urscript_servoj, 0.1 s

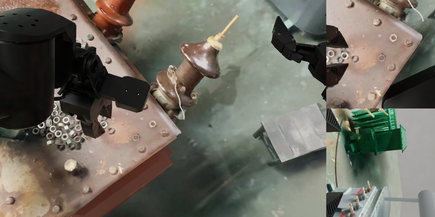R joints 2 -9 -3 -120 -7 37 7, 594 -245 140, 96 12 -26, 13 -99 2, 108. L joints 70 141 47 -104 27 28 -52, 436 191 29, 0 0 -100, -91 42 0, 31. Camera 215 80 670, 35 -4 -94, -11 -99 0
servoj([0.0306, -0.1520, -0.0573, -2.0876, -0.1291, 0.6405, 0.1222]) # right
rq_move(0) # right
servoj([1.2168, 2.4555, 0.8152, -1.8078, 0.4697, 0.4840, -0.9058]) # left
rq_move(183) # left

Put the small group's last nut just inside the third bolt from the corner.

servoj([1.2217, 2.4564, 0.8138, -1.7999, 0.4671, 0.4768, -0.9058]) # left
rq_move(182) # left
